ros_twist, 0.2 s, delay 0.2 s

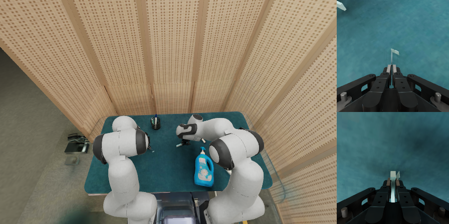R 470 -36 59, -11 26 -96, -93 -37 1, 7. L 428 248 54, -24 -50 -83, -85 52 -8, 2. Camera -89 46 1147, 63 4 -77, 3 -100 -2

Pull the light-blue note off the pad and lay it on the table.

right_twist: {linear: {x: 0.000, y: -0.015, z: -0.041}, angular: {x: 0.00, y: 0.00, z: 0.00}}
right_gripper: {position: 0.000}
left_twist: {linear: {x: -0.029, y: 0.038, z: -0.050}, angular: {x: 0.01, y: 0.01, z: 0.00}}
left_gripper: {position: 0.000}
